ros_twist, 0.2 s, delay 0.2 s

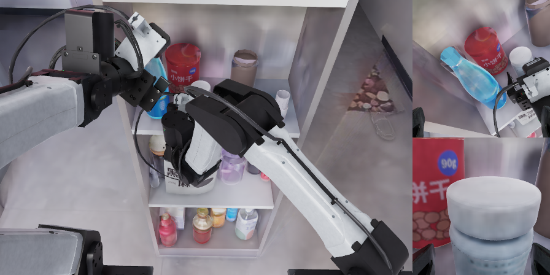R 487 52 -332, 97 -24 -4, -24 -97 0, 78. L 357 155 -118, 84 -23 -48, -46 -79 -41, 94. Camera -156 36 283, 65 -1 -76, 1 -100 2

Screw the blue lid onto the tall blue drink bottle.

right_twist: {linear: {x: -0.105, y: -0.062, z: 0.190}, angular: {x: -0.07, y: 0.27, z: 0.10}}
right_gripper: {position: 0.078}
left_twist: {linear: {x: -0.003, y: 0.092, z: 0.004}, angular: {x: -0.45, y: -0.33, z: 0.09}}
left_gripper: {position: 0.095}
